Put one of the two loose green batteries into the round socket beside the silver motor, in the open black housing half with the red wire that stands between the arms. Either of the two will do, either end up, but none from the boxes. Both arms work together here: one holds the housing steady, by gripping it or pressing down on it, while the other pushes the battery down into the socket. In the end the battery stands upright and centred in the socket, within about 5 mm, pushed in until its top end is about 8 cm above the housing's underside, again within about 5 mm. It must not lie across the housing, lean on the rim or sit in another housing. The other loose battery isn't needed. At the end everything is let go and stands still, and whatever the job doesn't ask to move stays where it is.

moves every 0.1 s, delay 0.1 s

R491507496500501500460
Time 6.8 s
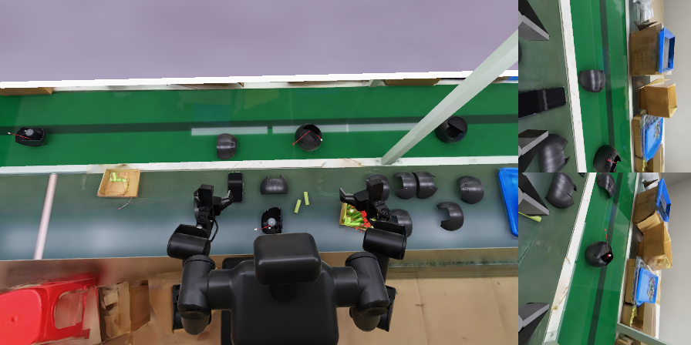C572 R590785333473557578595503530107e590779215 L458790330511559580599498488107e444782215

R482514492500501500460
R473520489498501500460
R472522488498502500460e490493477
R470521488499502501472e493490476
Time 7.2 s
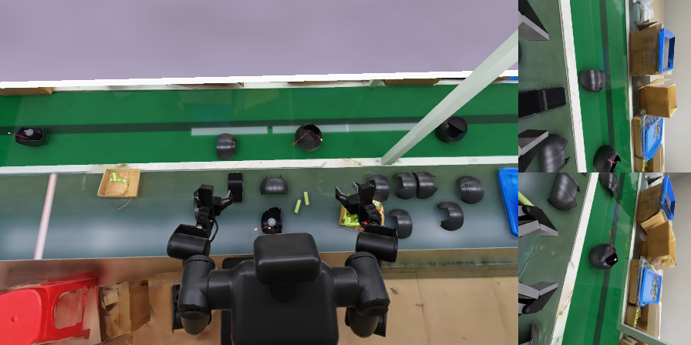C572 R582792330477557579596502527053e585778209 L458790330511559580599498488107e444782215

R472524487498503500485
R471525488497503500500
R471525489497503500500
R473526490498503500500e499492487
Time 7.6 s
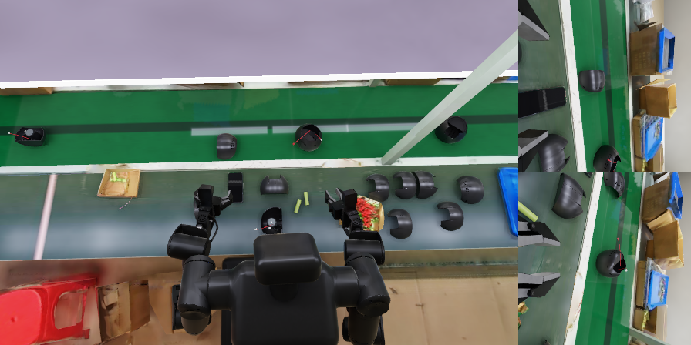C572 R573800326482559578598501522038e582775203 L458790330511559580599498488107e444782215

R473528490497504500500e503493489
R476529490496504499500
R475528493497504501500
R479528496498505500500
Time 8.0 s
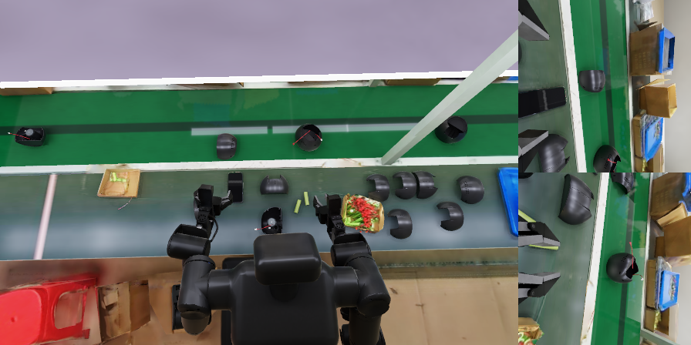C572 R564811324488562578599501515038e580773199 L458790330511559580599498488107e444782215

R483526496498504500500e505501502
R486520497498503500500e513501504
R493516500
R493513502
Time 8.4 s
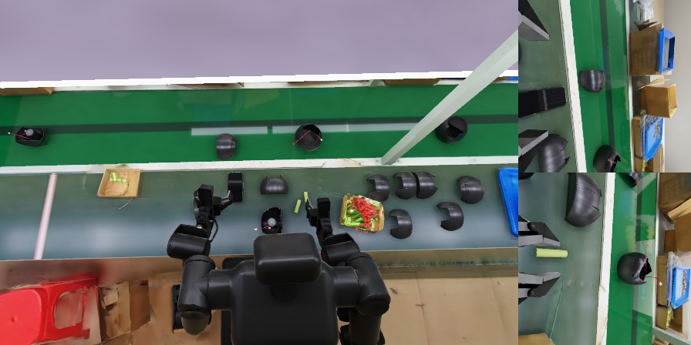C572 R558820322493564577600500509038e580773199 L458790330511559580599498488107e444782215

R497512502
R498509502499501500500e518502508
R498507501e523501509
R499505502
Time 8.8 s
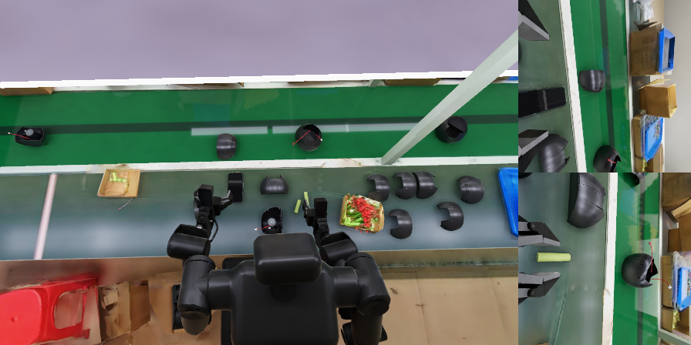C572 R557824323494565576600501508038e582774201 L458790330511559580599498488107e444782215

R497506501
R498506501
R498506501e516500508
R499503501e516500507
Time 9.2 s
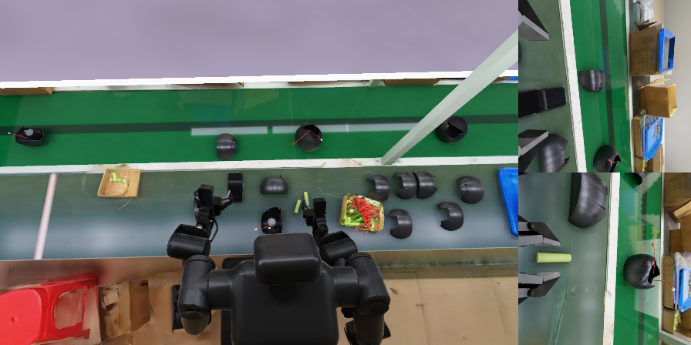C572 R556827323493565576600501508038e585774203 L458790330511559580599498488107e444782215

hold
hold
hold
R498509501500500500492
R498517502500500500492
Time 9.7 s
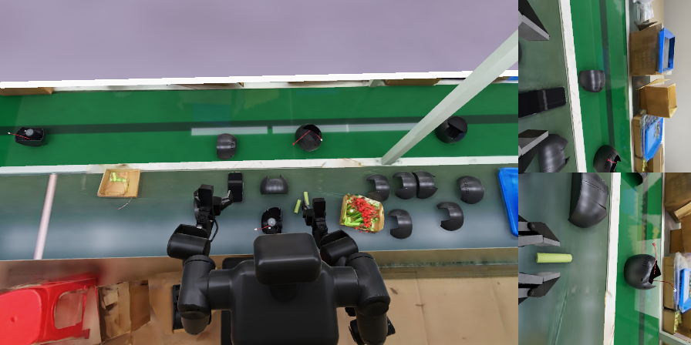C572 R556828324493564576600501508036e589774204 L458790330511559580599498488107e444782215

R498516501500500500495
R499512501e511501508
R498511501e514501509
R500511501
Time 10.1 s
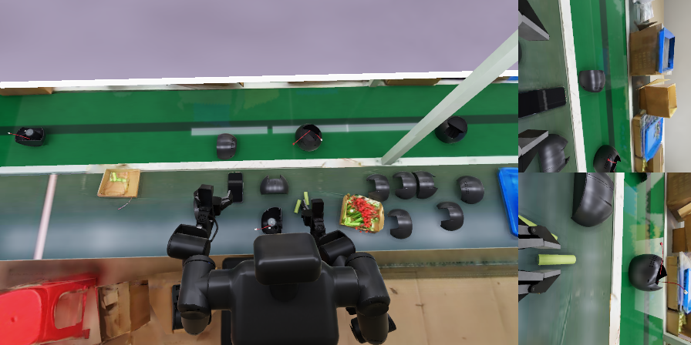C572 R556834324494564576600501508030e590775206 L458790330511559580599498488107e444782215

R499508501
R500507501
R499505501
R499505501e509500507
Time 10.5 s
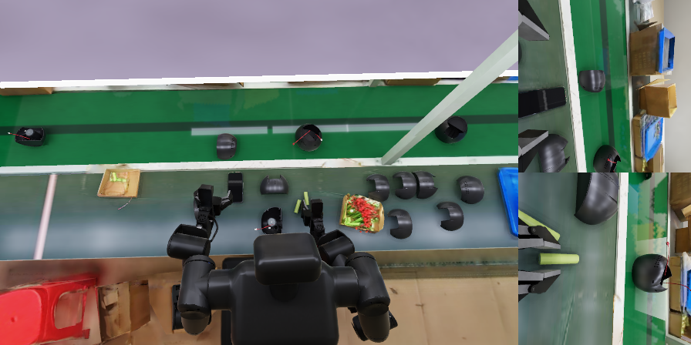C572 R556837325494564576600501508030e592775208 L458790330511559580599498488107e444782215

R499506501e510500507
R500506501
R499504500
hold
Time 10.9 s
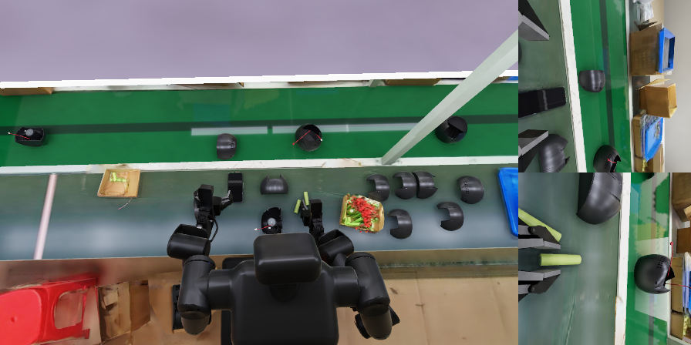C572 R555839325494564576600501508030e594776210 L458790330511559580599498488107e444782215

hold
hold
R500500500500500500469
R500500500500500500469
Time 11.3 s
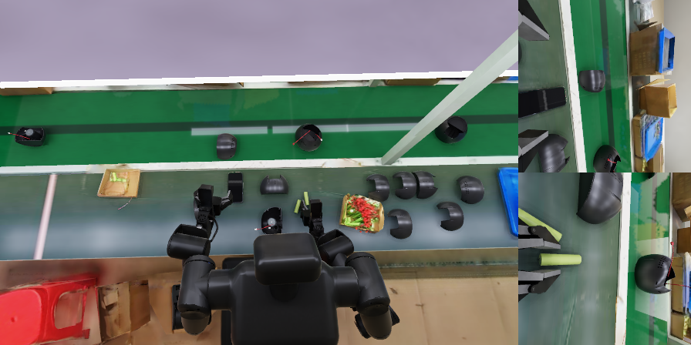C572 R555839325494564577600501508018e594776210 L458790330511559580599498488107e444782215

R500500499500500500482
R500500499500500500484
R500500500500500500484
R500500500500500500484
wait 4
R500488499499501501490 L500500500500500500460
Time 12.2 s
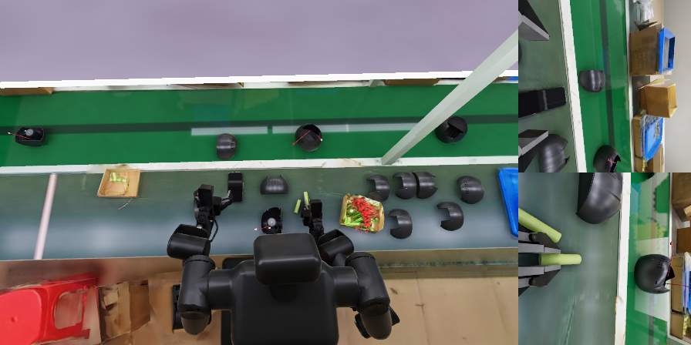C572 R555839325494564576600501508016e594776210 L458790330511559580599498488107e444782215

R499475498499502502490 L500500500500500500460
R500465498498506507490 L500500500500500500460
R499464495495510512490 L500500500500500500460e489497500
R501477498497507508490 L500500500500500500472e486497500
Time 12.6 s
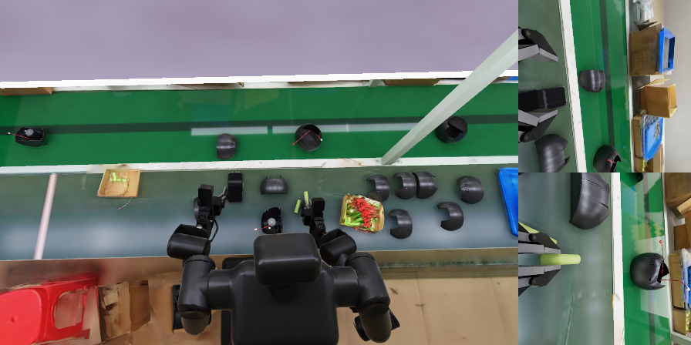C572 R554827323492568573599511500002e592775207 L460789330512559580599497487053e443782215

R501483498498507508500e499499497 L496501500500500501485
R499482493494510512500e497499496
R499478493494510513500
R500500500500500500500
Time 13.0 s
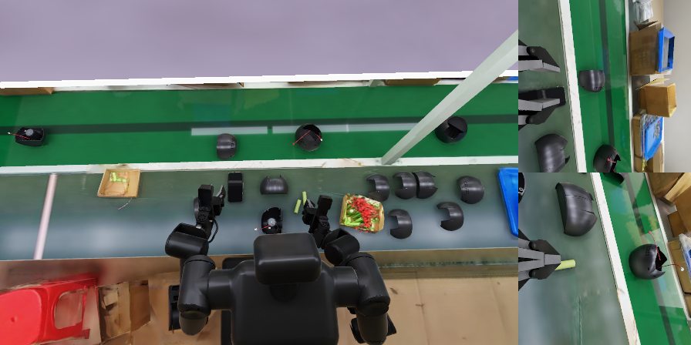C572 R553820321489571570595527487000e589775205 L459790330511559580599498487038e441781215

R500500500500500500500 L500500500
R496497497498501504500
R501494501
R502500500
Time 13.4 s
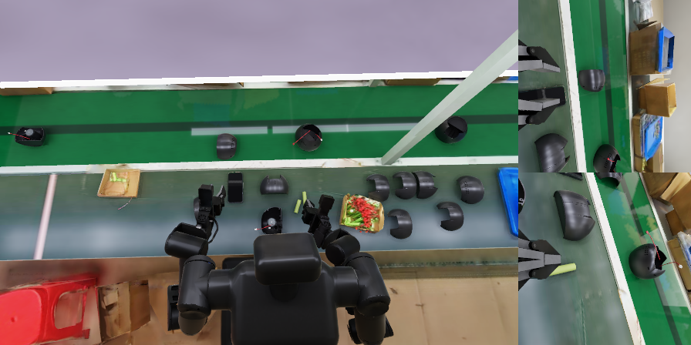C572 R552820320489571570595527488000e587775204 L459790330511559580599498487038e441781215

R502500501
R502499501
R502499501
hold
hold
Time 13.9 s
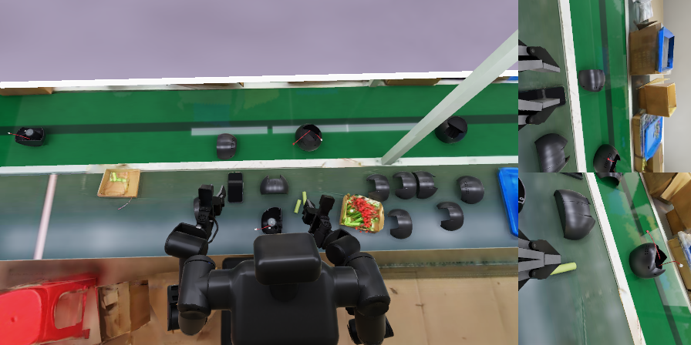C572 R552820321489571570595527488000e588775204 L459790330511559580599498487038e441781215

hold
R501505501501499497537
R502510502502498494537
R500513500503495492528e522498508
R499513501504493490509e525497510
R499510499502495493500
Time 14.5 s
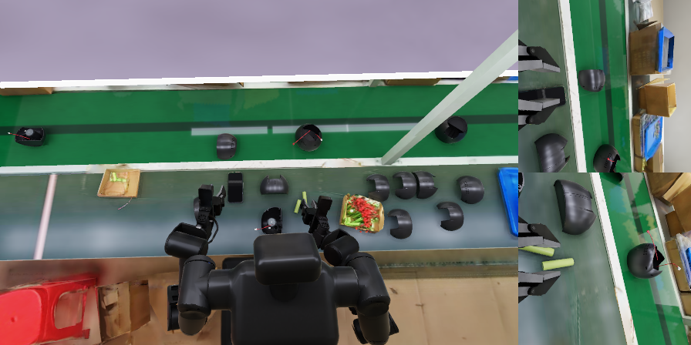C572 R554824322494568573599516493036e593774206 L459790330511559580599498487038e441781215

R497508499501496494500
R500507501503496492500
R499508501503496493500
R498508500501496495500
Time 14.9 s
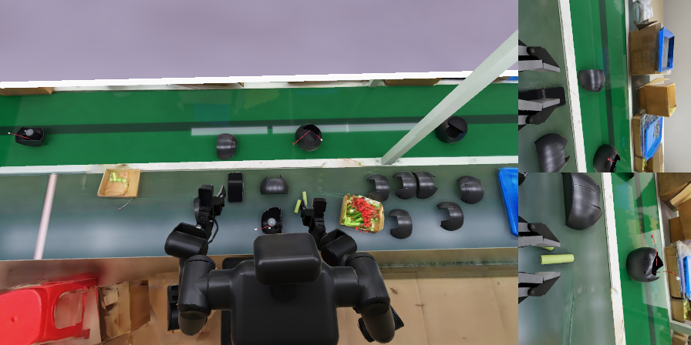C572 R554826322497566575600506499036e596774208 L459790330511559580599498487038e441781215

R498507500501497496500
R499506501501498496500
R498508500501497497500
R499505500
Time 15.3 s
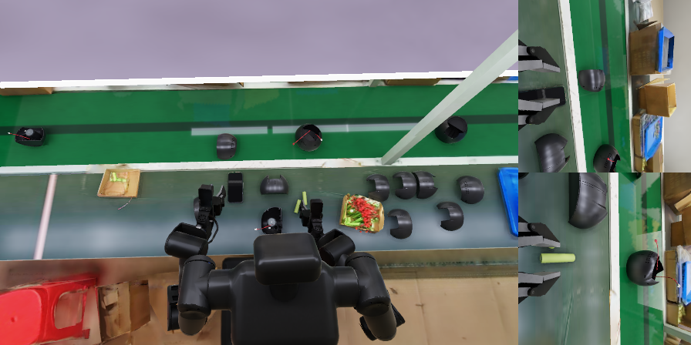C572 R554828323498565576600502502036e598774209 L459790330511559580599498487038e441781215

R500503499
hold
hold
hold
R499508502500500499488
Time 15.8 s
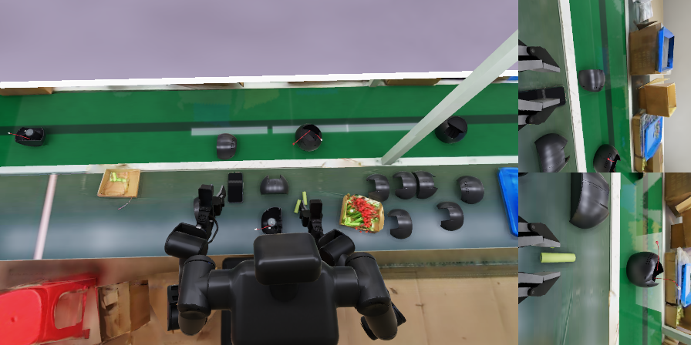C572 R554829323497564576600501503036e598774210 L459790330511559580599498487038e441781215

R499514505500500500488
R498513504499500500492
R499510503
R498509502
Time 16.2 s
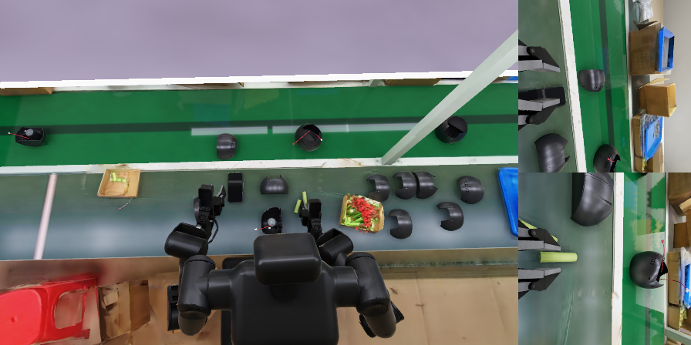C572 R554834324498565576600500503025e597775211 L459790330511559580599498487038e441781215

R498509501
R498507501
R499507501
R499505501
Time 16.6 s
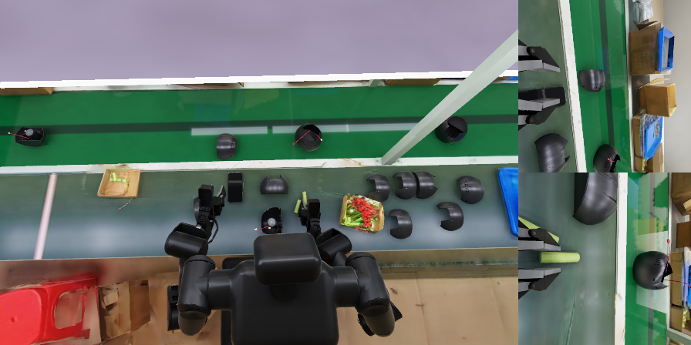C572 R554837325498565576600500503025e597776212 L459790330511559580599498487038e441781215

R499505501
R498505501
R498505501
R498502500
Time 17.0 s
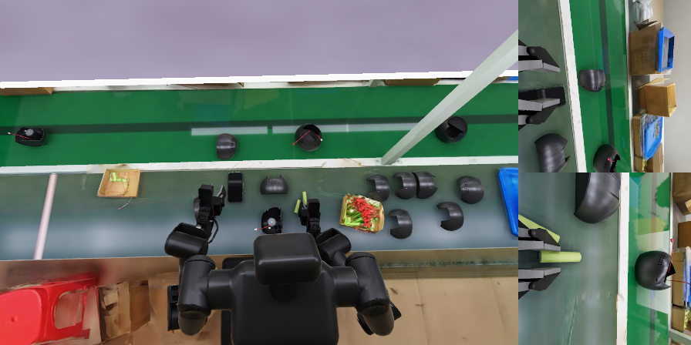C572 R554839325498565576600499503025e596776213 L459790330511559580599498487038e441781215

hold
hold
hold
R499501499500499501475
R499501500500499501475
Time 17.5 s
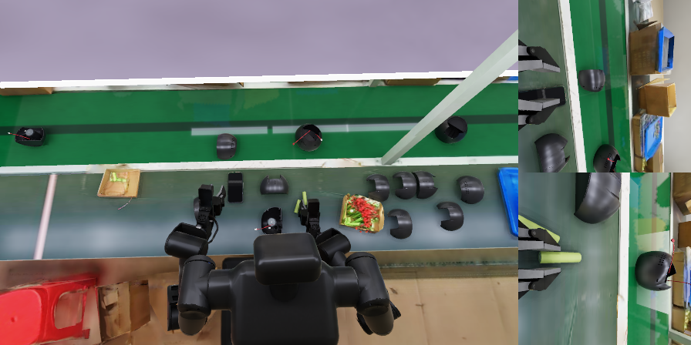C572 R554839325498565576600500503020e596776213 L459790330511559580599498487038e441781215

R501501499500500500485
R501501499500500500485
R501501499500500500485
hold
hold
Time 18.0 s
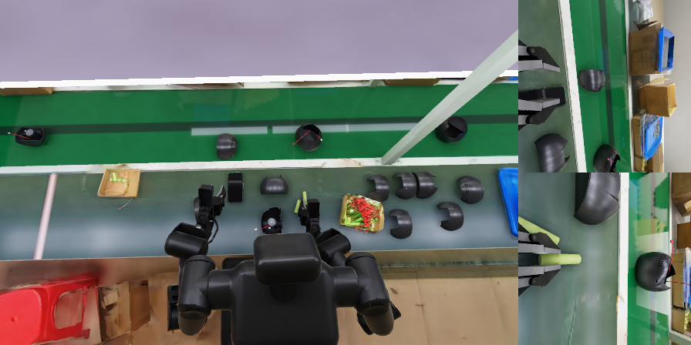C572 R554839325497564576600501503016e596776212 L459790330511559580599498487038e441781215

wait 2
R500488499499501501490
R500476499499502502490
R498465499499506507490
R498462496496510512490 Le486496500
R498475498498507509490 Le483495500
